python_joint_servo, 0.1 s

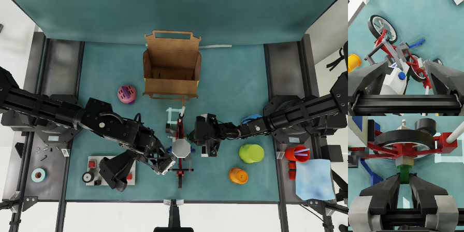R joints 17 5 47 92 -11 -78, -76 -76 52, 1 63 -78, 100 -2 0, 11. L joints -15 6 3 -8 67 119, -144 51 200, -19 -18 -96, 65 72 -27, 54. Camera -152 -1 784, 21 0 -98, 0 -100 0
right.servo_j([0.298, 0.091, 0.816, 1.598, -0.195, -1.358])
right.gripper.move(0.011)
left.servo_j([-0.266, 0.110, 0.051, -0.146, 1.174, 2.073])
left.gripper.move(0.054)

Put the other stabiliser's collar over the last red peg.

right.gripper.move(0.000)
left.servo_j([-0.267, 0.044, 0.187, -0.176, 1.034, 1.911])
